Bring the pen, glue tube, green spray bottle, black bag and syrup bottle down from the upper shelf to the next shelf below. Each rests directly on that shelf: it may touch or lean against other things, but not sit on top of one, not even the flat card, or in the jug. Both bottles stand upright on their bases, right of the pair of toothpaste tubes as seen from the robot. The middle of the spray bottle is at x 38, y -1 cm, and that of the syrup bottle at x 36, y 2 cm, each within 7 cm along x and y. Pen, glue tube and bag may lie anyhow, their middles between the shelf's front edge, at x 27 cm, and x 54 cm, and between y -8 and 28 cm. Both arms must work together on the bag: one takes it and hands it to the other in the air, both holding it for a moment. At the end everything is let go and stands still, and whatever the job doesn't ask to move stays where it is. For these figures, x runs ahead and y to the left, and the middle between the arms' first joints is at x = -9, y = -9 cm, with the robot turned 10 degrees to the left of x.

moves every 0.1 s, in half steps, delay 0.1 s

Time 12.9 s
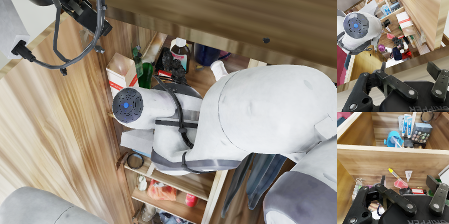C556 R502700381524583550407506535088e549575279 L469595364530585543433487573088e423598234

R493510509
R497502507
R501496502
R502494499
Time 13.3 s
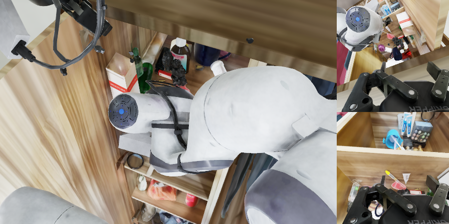C556 R501702383525582551407507535088e546576280 L469595364530585543433487573088e423598234

R502496496
R503496493
R503496493
R503496493
R503496493
R503496493
R503496493
R503498493
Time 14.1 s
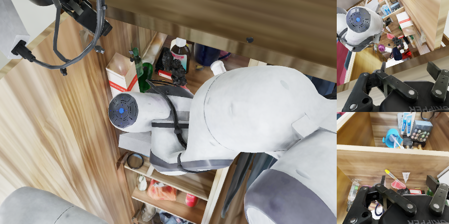C556 R501701383525582551407506535088e546576280 L469595364530585543433487573088e423598234

R503500493
R504500495
R502500496
hold
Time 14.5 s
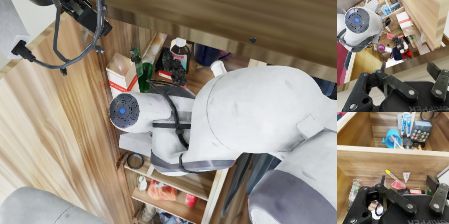C556 R501701382524582551407506535088e546576280 L469595364530585543433487573088e423598234

hold
hold
hold
R503504521491496501479
R505506539481490504479
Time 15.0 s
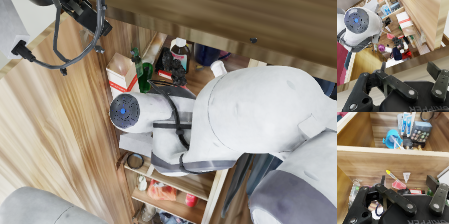C556 R501701382524583551406506535088e547576280 L469595364530585543433487573088e423598234

R506510557474486506460
R505512571470486508474
R503520575474486506467
R495532570478488506480
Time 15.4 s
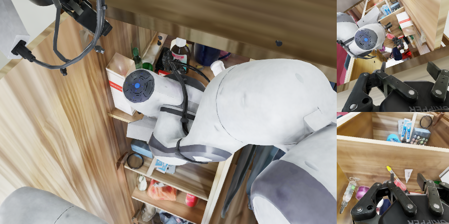C556 R504700387519589541404507528051e547576282 L469595364530585543433487573088e423598234

R486546550486492504486
R481554535492496502500
R478554522494498501500
R480550517
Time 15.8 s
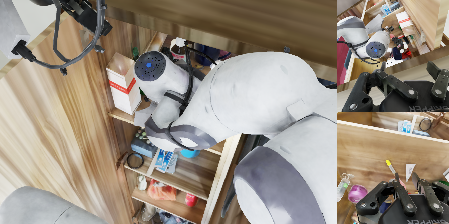C556 R505704392516592536403507523034e544579286 L469595364530585543433487573088e423598234

R483536519
R486526520
R486518520
R486516520
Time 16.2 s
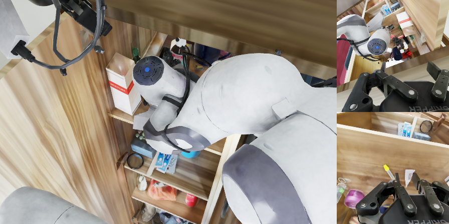C556 R504706392516592536403508523034e542580287 L469595364530585543434487573088e423598234

R487516517
R487518517
R489518516498500501466
R492514514498502501466
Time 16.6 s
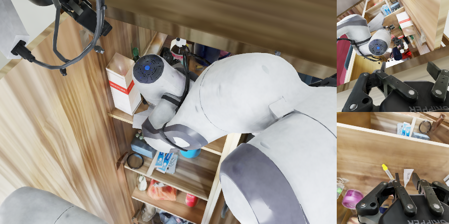C556 R503707393515593535403507522034e541580288 L468595364530585543434487573088e423598234

R495510508500502500466
R498502504500500500481
R501500497500500500487
R503500493498500501487
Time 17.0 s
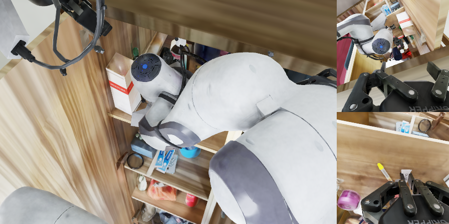C556 R502708395515592535403507523014e539582290 L468595364530585543434487573088e423598234

R503500493498500501487
R503500493
R503500493
R503500493
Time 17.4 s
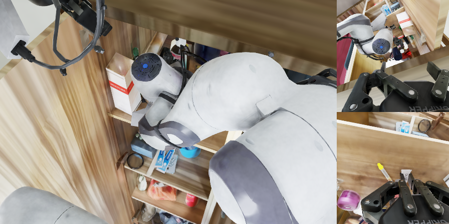C556 R502708395515593535403507523014e539582290 L468595364530585543434487573088e423598234

R503500493
R503484493
R503470493
R503470493
R503470493
R502474492
R502478492
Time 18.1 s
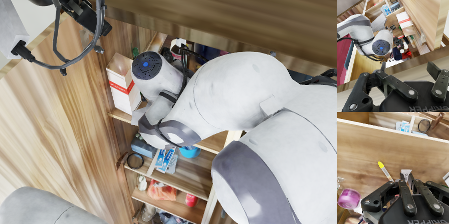C556 R503707395515593535403507523014e540581289 L469595364530585543434487573088e423598234

R502484492
R501490495
R501498495
hold
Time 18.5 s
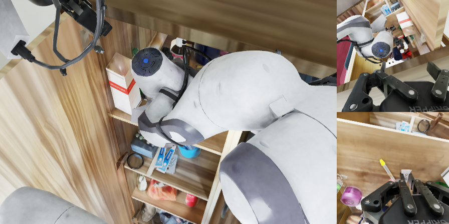C556 R503704395515593534403507523014e541580288 L469595364530585543434487573088e423598234

hold
hold
hold
R498500504
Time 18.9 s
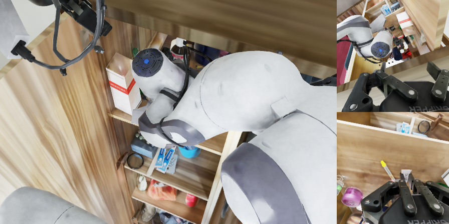C556 R503704394514593534403507523014e542580288 L469595364530585543434487574088e423598234

R498500504
R498500504
R498500504
R498500504
R498500504
R498500504
R498500504
R498500504
R498500504
R498500504
R498500504
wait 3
R502502503
R495498487499506503490
R488492472497512507490
R481486453493518509490
R478480436491522512490
R473472416486526515490
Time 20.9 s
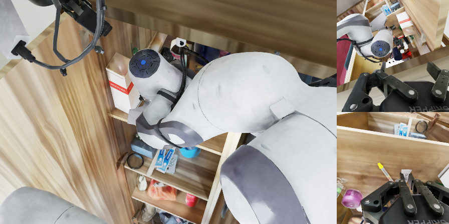C556 R500704393514593534404505527014e542580287 L469595364530585543434487574088e423598234

R470464399483530519490
R482470415487522517490
R482470408485524518490
R484472403483528519490
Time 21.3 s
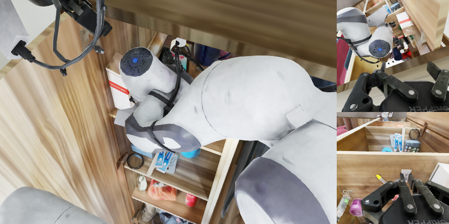C556 R495701384511595528407500537014e545577283 L468595364530585543433487573088e423598234

R483474401483528519490
R476480393483532522490
R474488385482538525490
R483494405485530518490
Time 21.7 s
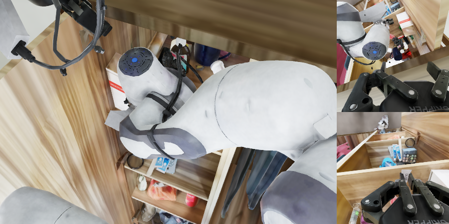C556 R490698372505598520415494552014e550575278 L468595364530585543433487573088e423598234

R488514409485534518490
R489532411484540521490
R493556418484542521490
R496574430487542522490
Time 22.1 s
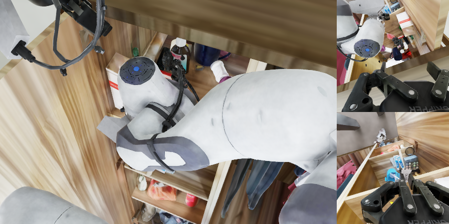C556 R488701362501599515424491564014e552574276 L468595364530585543433487573088e423598234

R499572444490536518490
R505582462492534514490
R505590474494532510490
R505600481493534509490
